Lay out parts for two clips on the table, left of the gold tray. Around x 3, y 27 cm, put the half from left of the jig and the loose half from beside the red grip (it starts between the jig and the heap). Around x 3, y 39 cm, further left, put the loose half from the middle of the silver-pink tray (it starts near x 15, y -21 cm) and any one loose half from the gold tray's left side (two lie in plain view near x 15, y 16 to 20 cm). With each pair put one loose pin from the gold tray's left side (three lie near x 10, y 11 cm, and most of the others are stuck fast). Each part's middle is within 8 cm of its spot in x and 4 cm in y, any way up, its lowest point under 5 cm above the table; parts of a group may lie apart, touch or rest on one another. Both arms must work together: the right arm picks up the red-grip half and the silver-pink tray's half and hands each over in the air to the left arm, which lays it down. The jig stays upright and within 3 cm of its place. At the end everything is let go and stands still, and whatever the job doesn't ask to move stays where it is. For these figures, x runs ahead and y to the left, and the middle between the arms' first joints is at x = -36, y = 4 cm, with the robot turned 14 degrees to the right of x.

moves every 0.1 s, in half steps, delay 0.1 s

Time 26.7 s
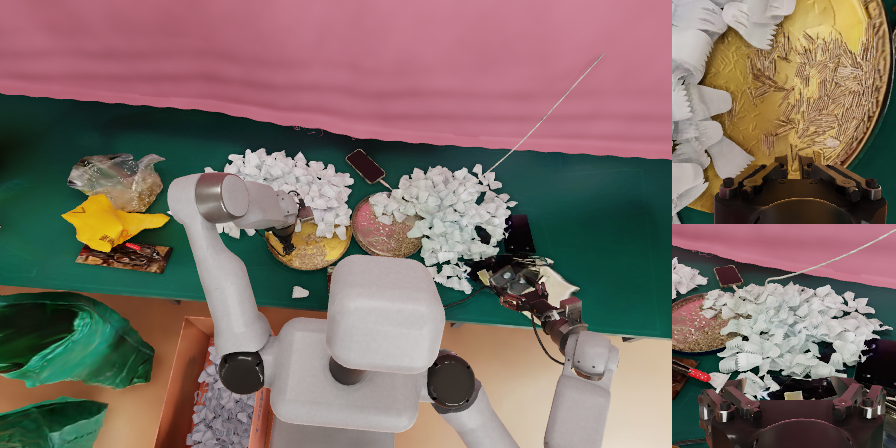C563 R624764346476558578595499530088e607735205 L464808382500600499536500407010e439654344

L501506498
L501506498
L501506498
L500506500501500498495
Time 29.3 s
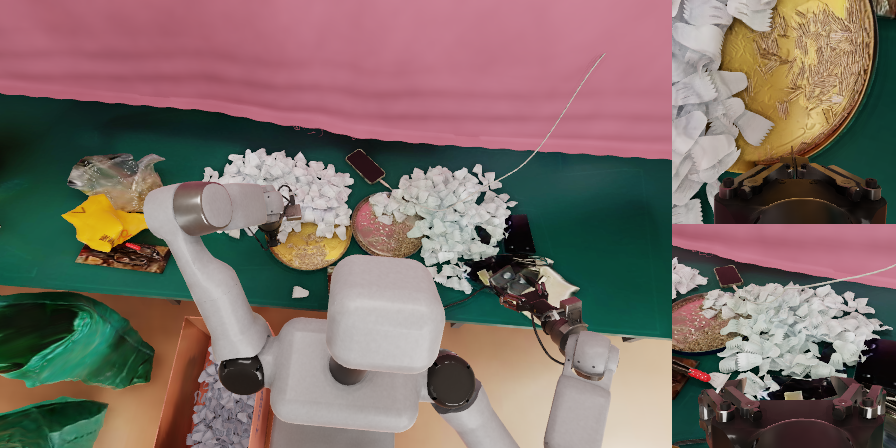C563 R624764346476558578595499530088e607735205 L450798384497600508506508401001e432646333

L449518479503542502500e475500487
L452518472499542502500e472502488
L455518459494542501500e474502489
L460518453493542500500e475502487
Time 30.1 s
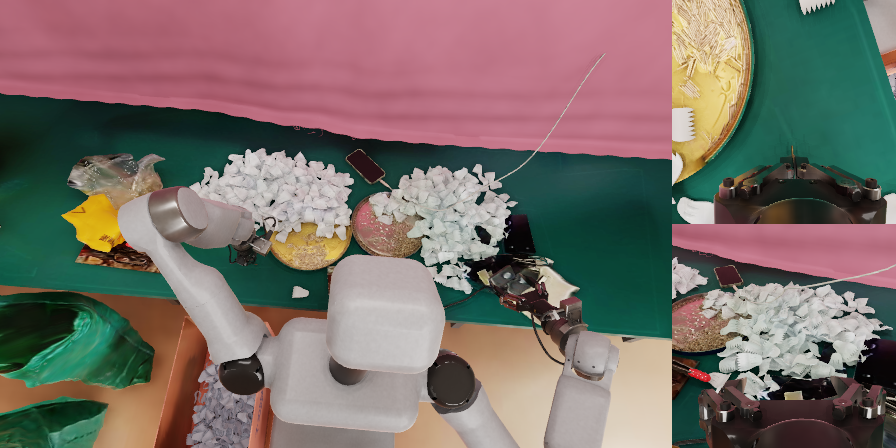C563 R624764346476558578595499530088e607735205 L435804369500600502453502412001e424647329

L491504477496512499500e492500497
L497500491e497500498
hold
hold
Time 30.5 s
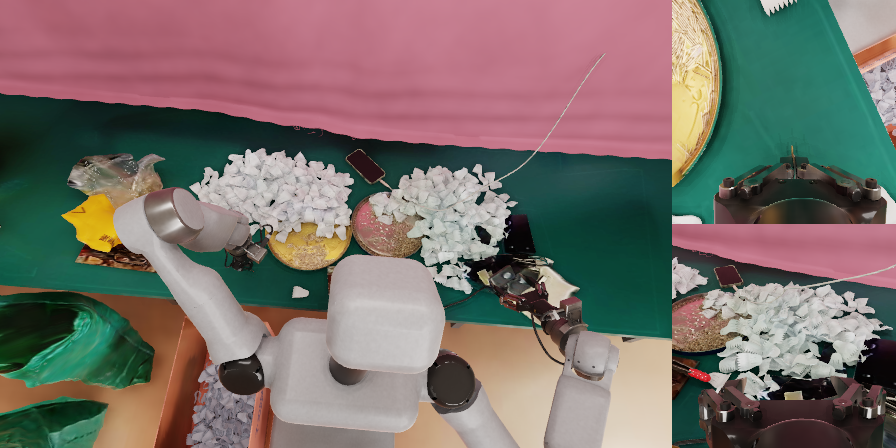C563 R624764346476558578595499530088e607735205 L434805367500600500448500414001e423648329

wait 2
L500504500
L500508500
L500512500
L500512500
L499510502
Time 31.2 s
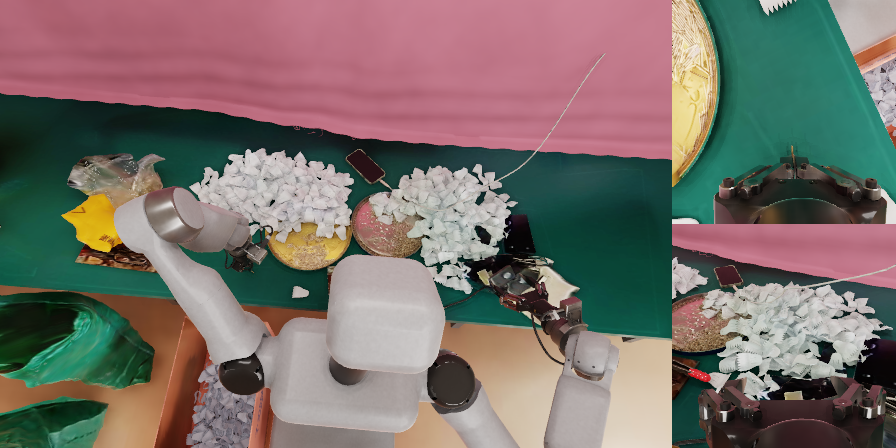C563 R624764346476558578595499530088e607735205 L434807366500600500448500414001e423648330

L499508502
L501504503
hold
hold
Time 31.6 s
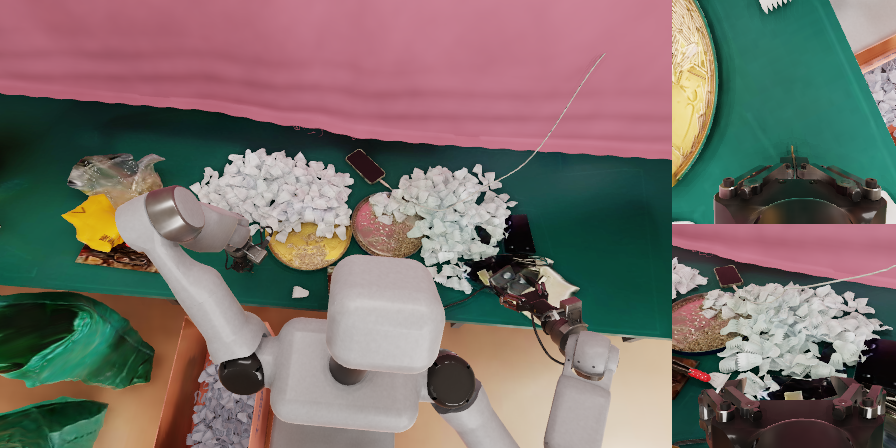C563 R624764346476558578595499530088e607735205 L434807366500600500448500414001e422649330

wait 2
L500498500500500500540
L500494500500500500540
L500478500500500500538
L500464500500500500519
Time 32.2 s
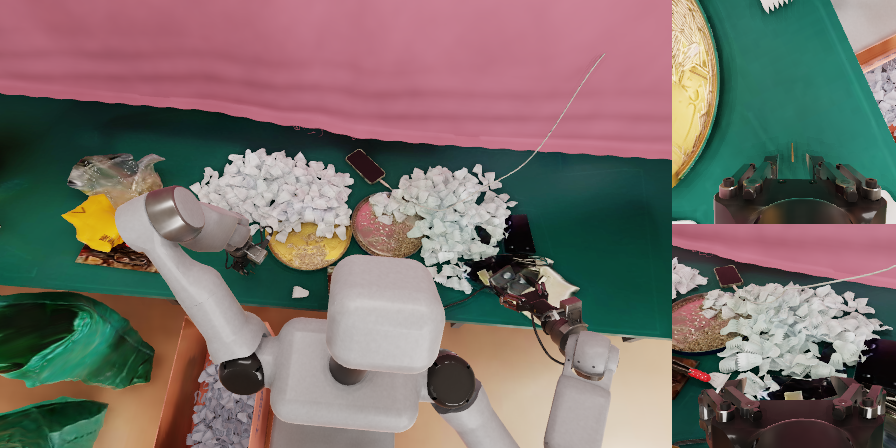C563 R624764346476558578595499530088e607735205 L434806366500600500448500414040e423647328

L499444502500500500507
L499430502
L499452504
L501484503
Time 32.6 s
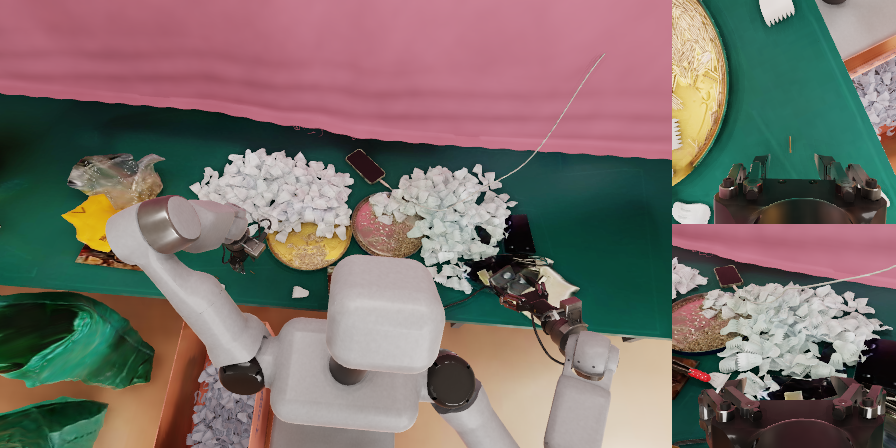C563 R624764346476558578595499530088e607735205 L434795367500600500448500414046e424643321

L501500496
hold
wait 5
L508500503503498499500e503498499
L533502505505492496500e507500505
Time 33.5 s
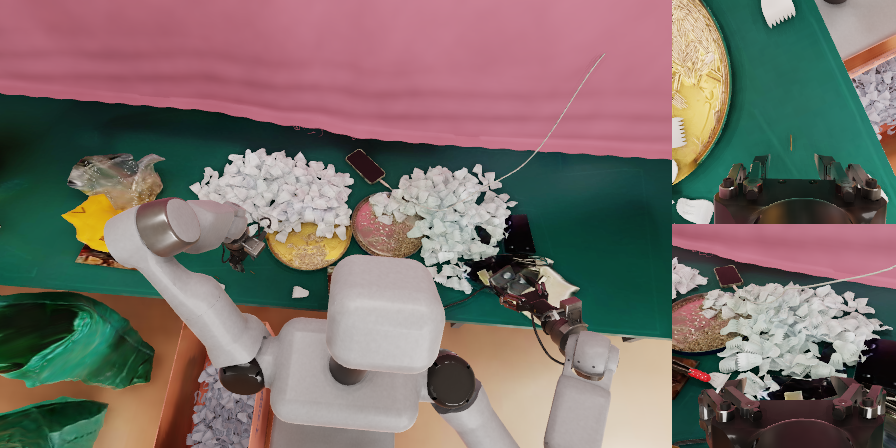C563 R624764346476558578595499530088e607735205 L434795367500600500449500414046e425642321

L565506508506486492500e511502512
L590512503506482492500e515504520
L601516494504478491500e521506526
L604518479501476491500e524506529
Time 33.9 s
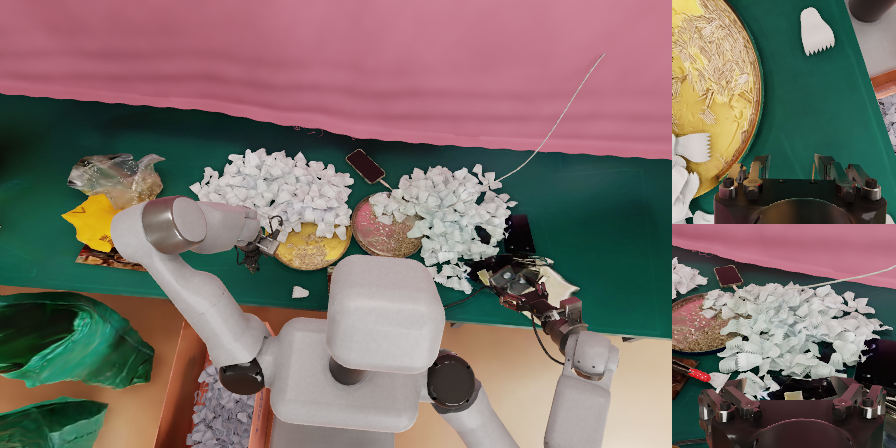C563 R624764346476558578595499530088e607735205 L451797368506600506463507407046e427642323

L597518465499474497500e524508529
L587520448496474499500e524510529
L571518435492478502500e524510529
L550516430491480506500e524510526
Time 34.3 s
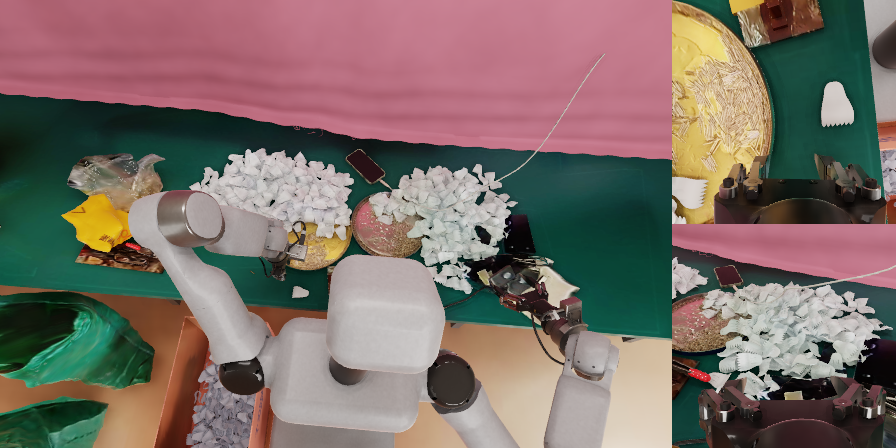C563 R624764346476558578595499530088e607735205 L468800358504600505486505401046e432644329

L535512434490484508500e519508522
L522510443491490506500e515508517
L514506466495496504500e509506511
L507504483e505504506
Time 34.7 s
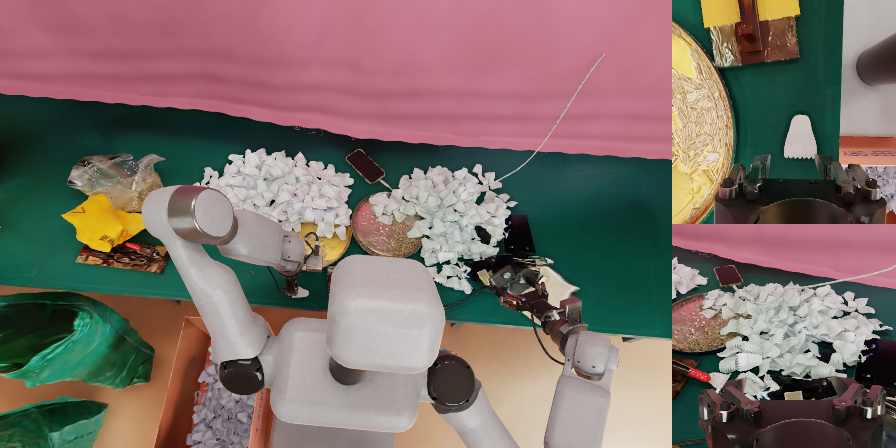C563 R624764346476558578595499530088e607735205 L472802349500600500493500400046e435645332

L503502495
hold
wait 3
L501504498
L501508498500502500500
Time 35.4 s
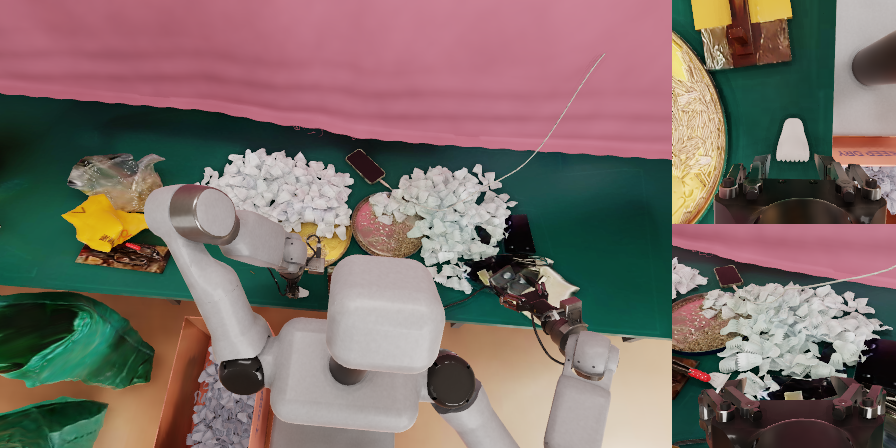C563 R624764346476558578595499530088e607735205 L472802349500600500493500400046e436645333

L501510498
L501510498500504500500
L503510499
L503510499
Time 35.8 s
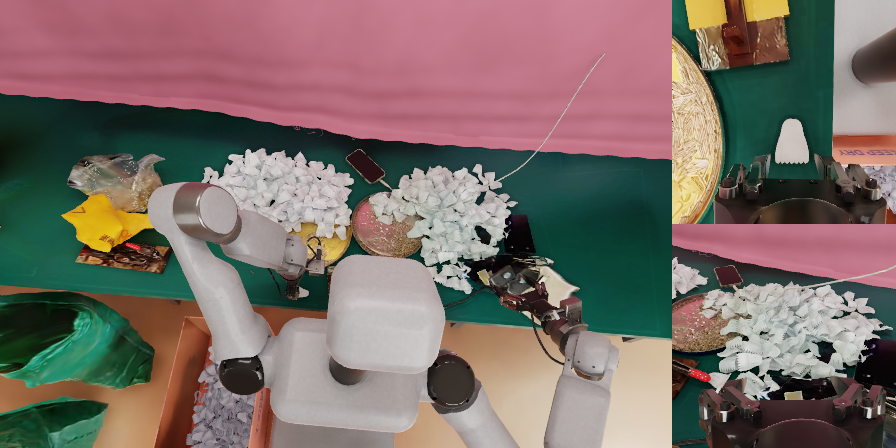C563 R624764346476558578595499530088e607735205 L472804348500600500491500400046e436646334

L502510501
L502508501
L501508503
L501510503
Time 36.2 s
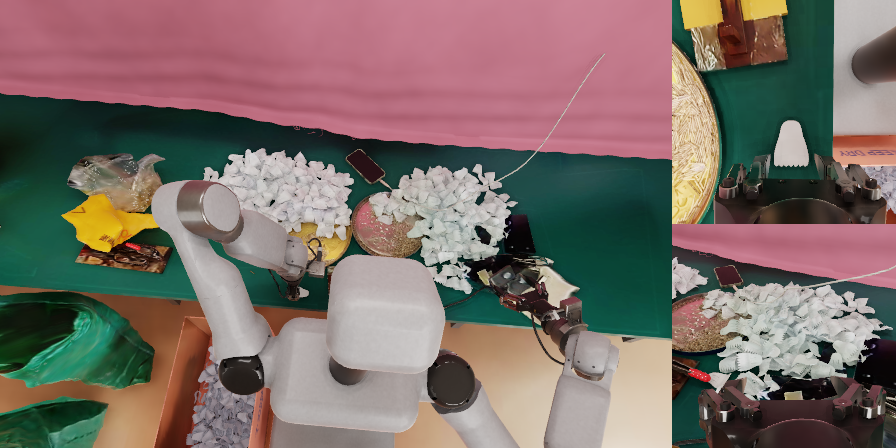C563 R624764346476558578595499530088e607735205 L472806348500600500490500400046e437648336

L501510503
L500506500
L499502502
hold
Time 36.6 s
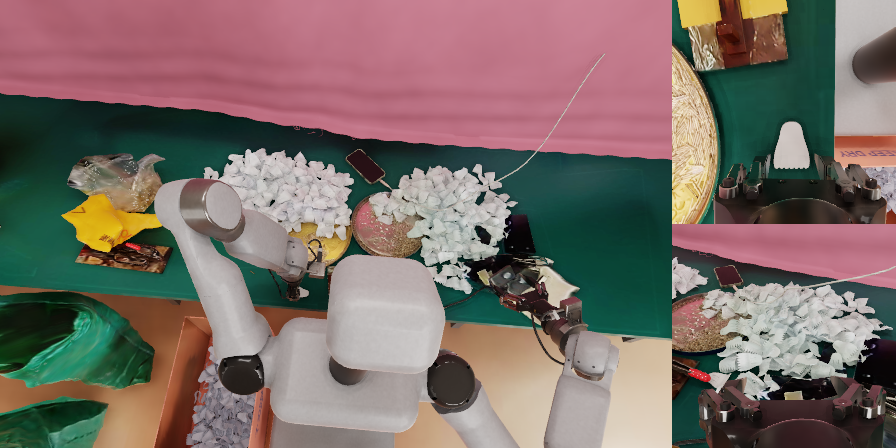C563 R624764346476558578595499530088e607735205 L472807348500600500490500400046e437649337

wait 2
L502500501500500500494
L502500501500500500494
L500500500500500500488
L500500500500500500488
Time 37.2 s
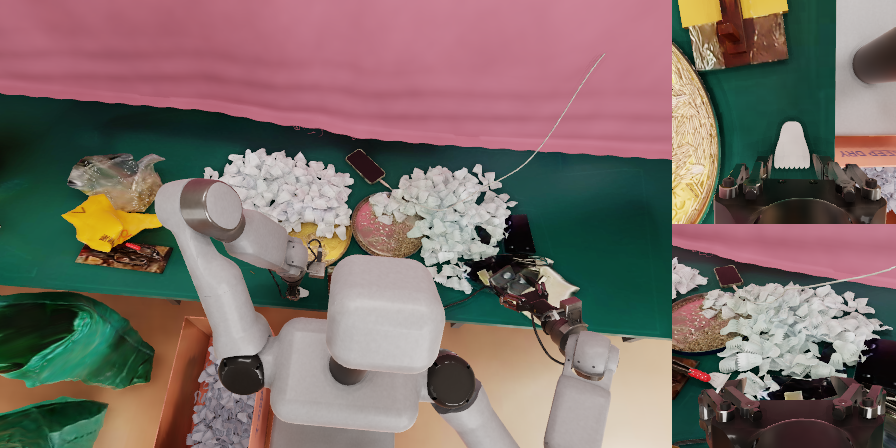C563 R624764346476558578595499530088e607735205 L472807348500600500490500400039e437649337

L500500500500500500488
L500500500500500500488
L500500500500500500494
L500500500500500500494
